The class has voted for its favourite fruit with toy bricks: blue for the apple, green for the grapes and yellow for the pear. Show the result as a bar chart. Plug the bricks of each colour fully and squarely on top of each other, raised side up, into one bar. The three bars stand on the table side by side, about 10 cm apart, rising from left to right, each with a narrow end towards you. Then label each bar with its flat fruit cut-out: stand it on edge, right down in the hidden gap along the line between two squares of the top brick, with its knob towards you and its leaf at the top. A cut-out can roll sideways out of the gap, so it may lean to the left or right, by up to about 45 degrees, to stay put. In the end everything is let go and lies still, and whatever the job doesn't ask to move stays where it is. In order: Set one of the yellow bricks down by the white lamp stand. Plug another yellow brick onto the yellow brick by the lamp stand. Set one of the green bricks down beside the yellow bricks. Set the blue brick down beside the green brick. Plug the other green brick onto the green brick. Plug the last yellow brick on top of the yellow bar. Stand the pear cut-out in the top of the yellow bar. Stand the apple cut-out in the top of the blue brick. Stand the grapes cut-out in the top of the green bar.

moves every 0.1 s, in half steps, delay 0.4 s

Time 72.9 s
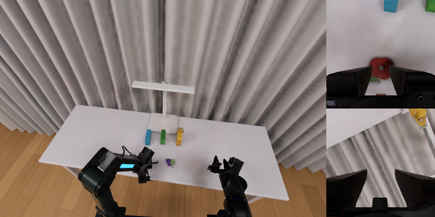C549 R571692335506529596411459518047 L472739346497591542600501505030

L499502496
L499502496
hold
hold
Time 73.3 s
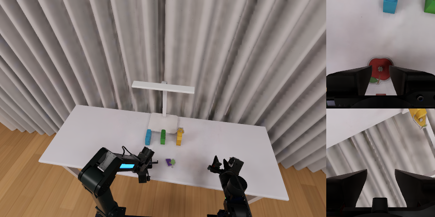C549 R571692335506529596411459518047 L472739346498591542600501505030

hold
L500514500
L500530500500498500500
L501532502
L501524504
L502518506
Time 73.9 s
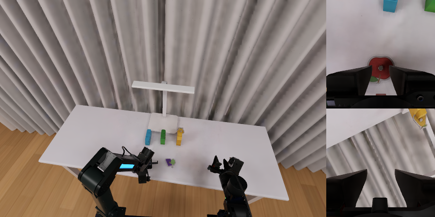C549 R571692335506529596411459518047 L472739346498591542600501504030

L501516504
L502508503
hold
hold
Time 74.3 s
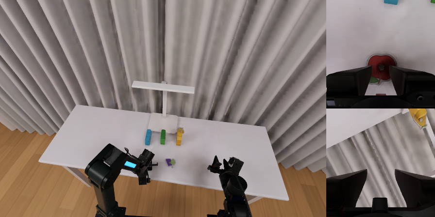C549 R571692335506529596411459518047 L472745345497591541600501504030

hold
L498500501500498500470
L498500501500498500470
L500500500500498500483
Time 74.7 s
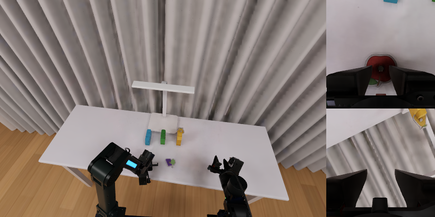C549 R571692335506529596411459518047 L472746345497591541600501504030

L500500500500500500491
L500500500500500500491
L500500500500500500491
hold
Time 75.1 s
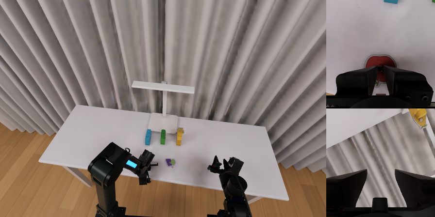C549 R571692335506529596411459518047 L472746346497591542600501505010

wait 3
L499472506502492496491
L500444510505484491491
L504436528514454472491
L501446537519428455491
L504456548523412442491
L506458554525408435491
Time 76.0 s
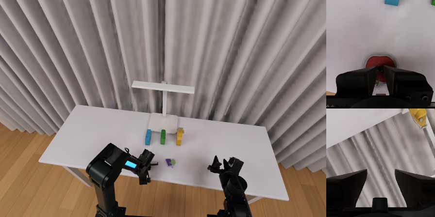C549 R571692335506529596411459518047 L472743346498591542600499508010

L507462555525410430491
L506464556525412428491
L507466555524414423491
L507464558524416420491
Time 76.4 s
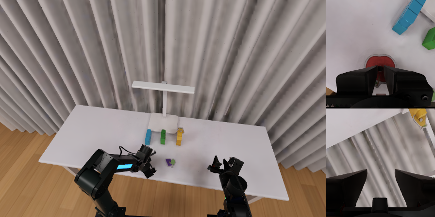C549 R571692335506529596411459518047 L473734353501585552584471546010

L507466558522418417491
L507466558522420414491
L508466559523424409491
L508464562525426408491
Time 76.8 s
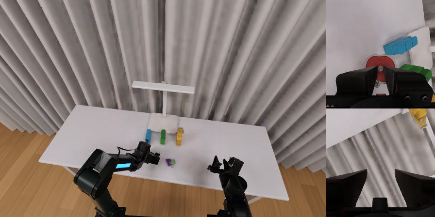C549 R571692335506529596411459518047 L474728363505576565530437572010

L508464562524430403491
L509466561525434402491
L506470561524438400491
L508472559524442400491
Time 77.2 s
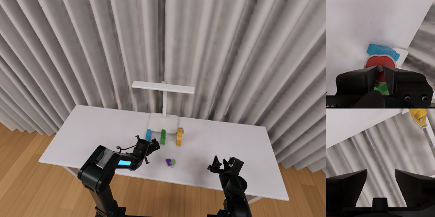C549 R571692335506529596411459518047 L474724372506566575461432563010

L505484549522454417491
L502496539518466435491
L501506524513480462491
L499506516511490481491
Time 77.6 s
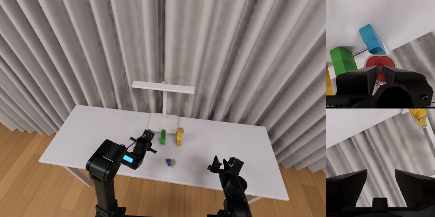C549 R571692335506529596411459518047 L474722382508553584411465530010

L500498510508496494491
L499490508508498497491
L499486508506498498491
L499488506506498498491
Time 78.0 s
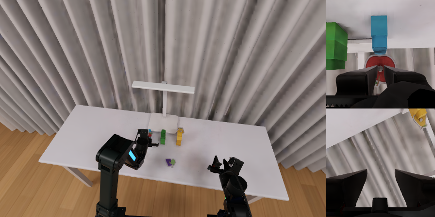C549 R571692335506529596411459518047 L474725386508545589401496511010

L499488506
L499488506
L498492504
L500494503
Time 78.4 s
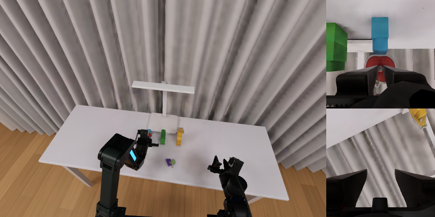C549 R571692335506529596411459518047 L474725387508544589401497511010

hold
hold
hold
hold
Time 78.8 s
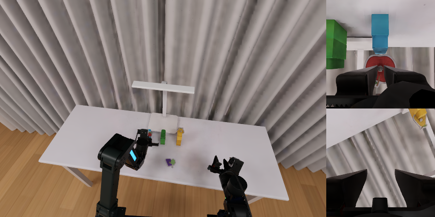C549 R571692335506529596411459518047 L474724387508542590401497510010

L500506500
L500512500
L499514498
L500512500497500500491
L500514500
L499516498
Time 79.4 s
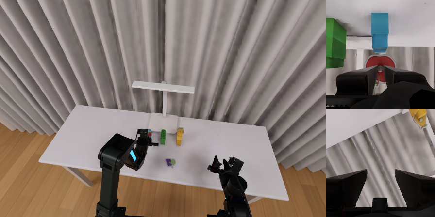C549 R571692335506529596411459518047 L474724388508542590401497510010

L500518497
L502516499
L502514499
L502512499
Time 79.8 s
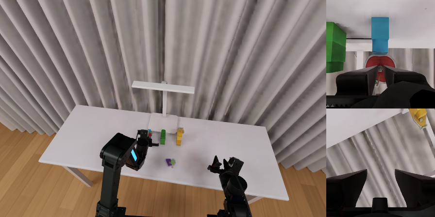C549 R571692335506529596411459518047 L474726388508542590400498510010

L502514499
L502514499
L502508499
hold
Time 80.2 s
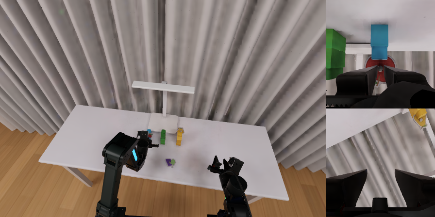C549 R571692335506529596411459518047 L474729387507543590400497509010

hold
hold
hold
hold
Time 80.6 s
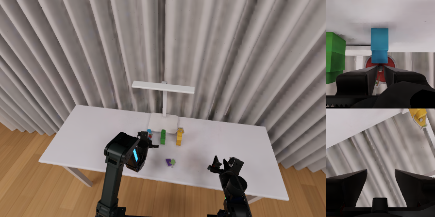C549 R571692335506529596411459518047 L474731387507543590400498509010

hold
hold
L500502500500502500514
L500500500500502500514
L500500500500500500511
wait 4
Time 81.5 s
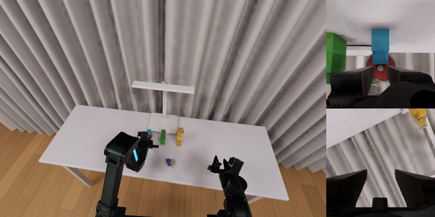C549 R571692335506529596411459518047 L474731387509543590401498510022

hold
hold
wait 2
L500486474498502501508
L501472449495504504508
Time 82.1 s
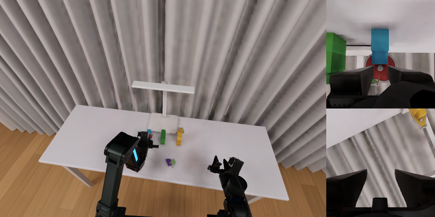C549 R571692335506529596411459518047 L474731387508543590401498510022

L523482444482514519500
L544504449469524532500
L556524449457534543500
L556532449455538547500
L558534448454542548500
L560534446452544549500
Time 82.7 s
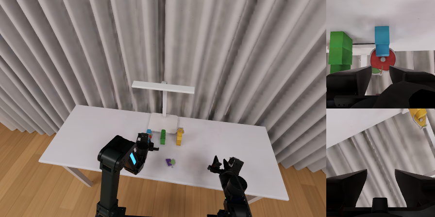C549 R571692335506529596411459518047 L476726380510548587401493515030

L558530445451548551500
L557528443449550549500
L555528440447552549500
L552524440444552548500
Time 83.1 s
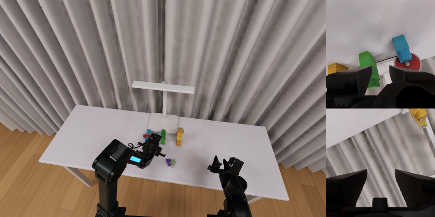C549 R571692335506529596411459518047 L488730373511572569413474541030

L546520439444552548500
L541516438443552547500
L532512440443548544500
L525508440442544542500
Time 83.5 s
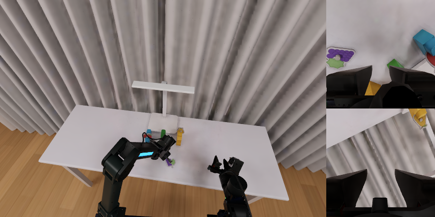C549 R571692335506529596411459518047 L501734365503591542440468573030

L509510450453534537500
L499514456462524529500
L494508472477512516500
L495502484488506507500
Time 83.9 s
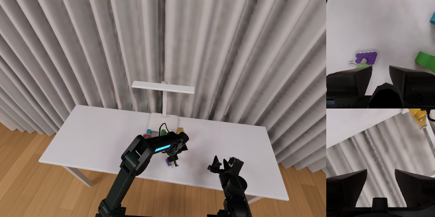C549 R571692335506529596411459518047 L511737358485598514473483595030

L497498490493502501500
L498502491
L498502491
L499502493
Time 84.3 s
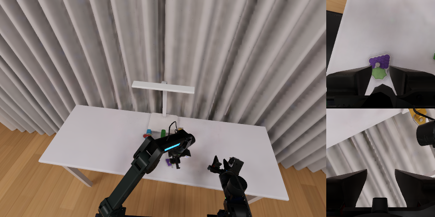C549 R571692335506529596411459518047 L512739353471596499487497599030

L499500493
L499500496
hold
hold
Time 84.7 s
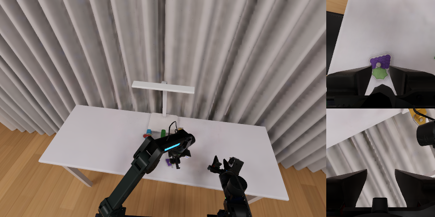C549 R571692335506529596411459518047 L512739352471596498488498599030

hold
L502516499
L502530499
L500536500
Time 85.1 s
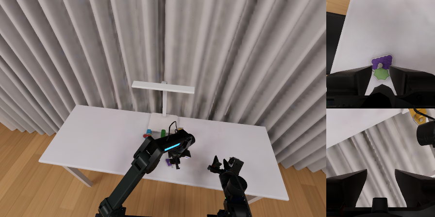C549 R571692335506529596411459518047 L512739351471596497488500599030

L500530500
L501522502
L501520502
L500512500
L500506500
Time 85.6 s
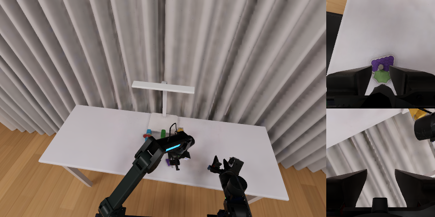C549 R571692335506529596411459518047 L512744351471596496488500599030

hold
hold
L500502500501500502470
L500502500501500502470
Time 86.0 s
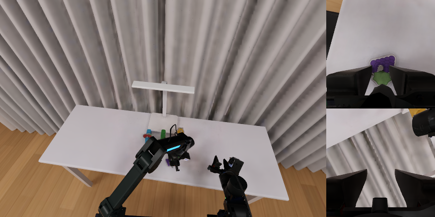C549 R571692335506529596411459518047 L512746351471596496488500599030

L500502500500500500483
L501502502500500500491
L501502502503500500491
L501502502503500500491
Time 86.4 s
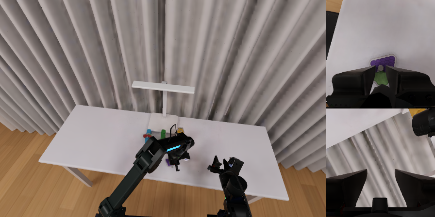C549 R571692335506529596411459518047 L512746351471596496488500599014

hold
hold
hold
hold
L498478501505498496491
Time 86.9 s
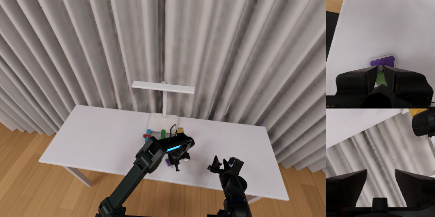C549 R571692335506529596411459518047 L512746351471596496488500599010

L497456502509496493491
L483440513524484479491
L468436524539470465491
L456436544547456453491
L454436558550448446491
L460434569549446442491
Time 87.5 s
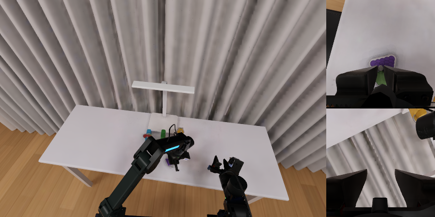C549 R571692335506529596411459518047 L511743351474597500486496599010

L468432573549446442491
L479432577549448442491
L486430577550450441491
L497432578554452443491
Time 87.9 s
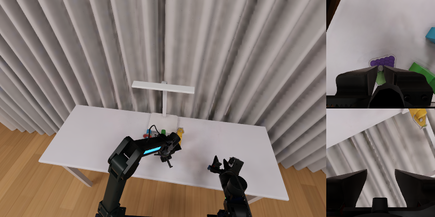C549 R571692335506529596411459518047 L501731357498597523457478588010

L506430579557454446491
L514434577559454449491
L519436577559454452491
L525448569557458456491
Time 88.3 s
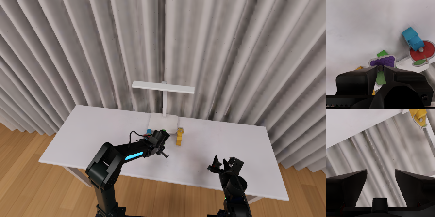C549 R571692335506529596411459518047 L494721369516583553424476561010

L529456564557460459491
L523480546544468469491
L516496533533476477491
L506504521519486488491
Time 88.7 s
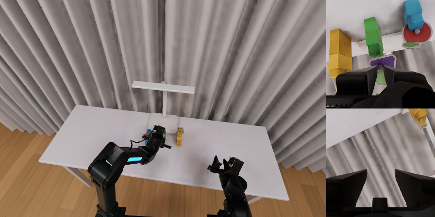C549 R571692335506529596411459518047 L496713381518555582406485531010

L500506510509494493491
L501496507506498495491
L501492504505498496491
L501488504
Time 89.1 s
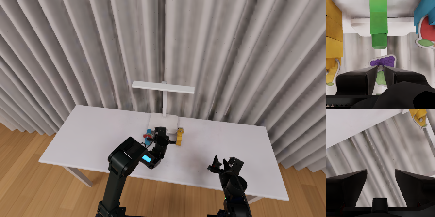C549 R571692335506529596411459518047 L500715388510533594401495512010

L500488503
L500490503
L500490503
L500490503
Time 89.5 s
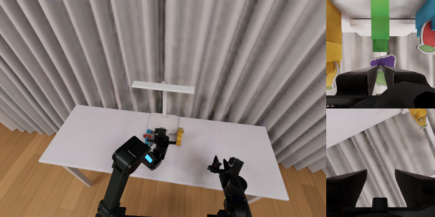C549 R571692335506529596411459518047 L500716388509531595401497511010

L500492503
L501496502
hold
hold
hold
